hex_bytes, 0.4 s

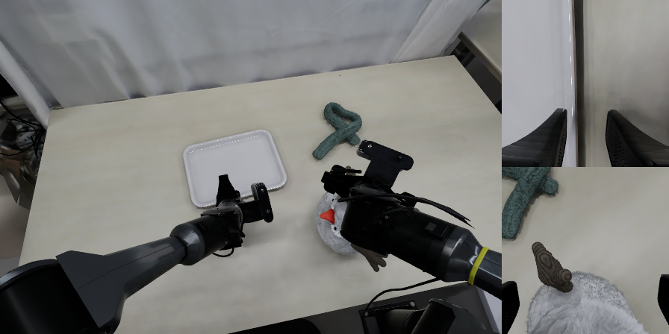R 235 490 211, 39 76 51, 86 -10 -51, 99. L -44 630 225, 1 87 49, 19 48 -86, 28. Camera 668, 0 88 47, 100 0 0

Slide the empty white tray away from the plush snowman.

97071C97291765D44A0017FC7FE893800800800BC1
